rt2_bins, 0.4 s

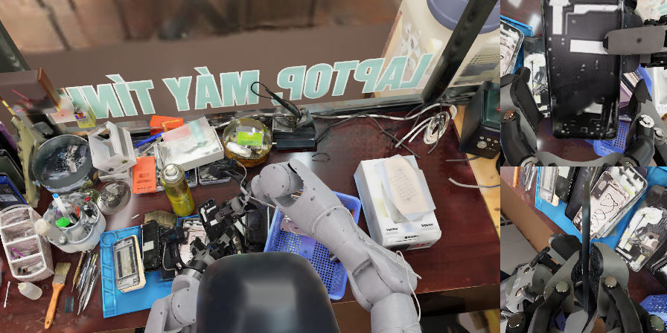R 467 68 189, -8 66 -74, 43 -65 -63, 7. L 421 77 166, 83 -34 -45, 10 -70 71, 93. Camera 33 13 1332, 45 -3 -89, -5 -100 0

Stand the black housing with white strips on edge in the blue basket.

0 124 107 133 109 121 139 255 116 143 127 147 135 119 52
